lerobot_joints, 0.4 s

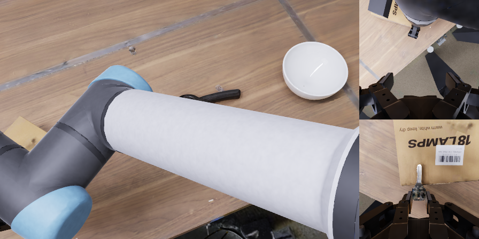R joints -148 -70 104 -123 -90 3, 410 165 115, -1 -1 -100, 48 -88 1, 22. L joints -204 -116 117 -89 -91 17, 323 251 305, -4 0 -100, -66 -75 2, 85. Camera 149 15 802, 41 -18 -89, -40 -92 0
{"right_j1.pos": -147.9, "right_j2.pos": -70.1, "right_j3.pos": 103.8, "right_j4.pos": -123.1, "right_j5.pos": -90.2, "right_j6.pos": 3.5, "right_grip.pos": 26, "left_j1.pos": -204.2, "left_j2.pos": -116.1, "left_j3.pos": 117.1, "left_j4.pos": -88.9, "left_j5.pos": -90.5, "left_j6.pos": 17.1, "left_grip.pos": 100}

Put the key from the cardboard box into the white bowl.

{"right_j1.pos": -149.7, "right_j2.pos": -74.3, "right_j3.pos": 103.4, "right_j4.pos": -118.7, "right_j5.pos": -90.2, "right_j6.pos": 1.6, "right_grip.pos": 0, "left_j1.pos": -204.2, "left_j2.pos": -116.1, "left_j3.pos": 117.1, "left_j4.pos": -88.9, "left_j5.pos": -90.5, "left_j6.pos": 17.1, "left_grip.pos": 100}
